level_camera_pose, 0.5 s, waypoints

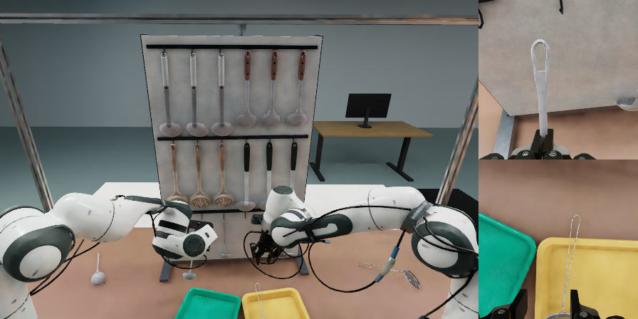R 99 793 834, -15 98 10, 98 13 18, 42. L -193 797 925, -15 65 74, 98 19 4, 6. Camera 1057, 0 38 92, 100 0 0
R525698459485598510598513518042 L452699481485565574598519504006

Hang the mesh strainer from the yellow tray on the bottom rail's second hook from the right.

R523716463498600496600502507042 L455702491494552585600501506000
